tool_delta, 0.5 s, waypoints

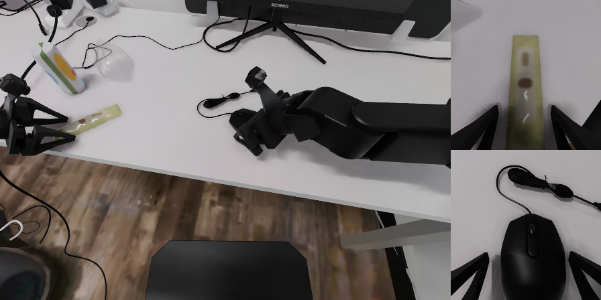R 64 367 276, -48 76 44, 67 0 74, 94. L -360 374 268, 59 70 41, 58 0 -82, 61. Base. Camera 388, 1 87 50, 100 -1 0

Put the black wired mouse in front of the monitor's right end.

R501503501500500500434 L500500499500500501501 B500500500
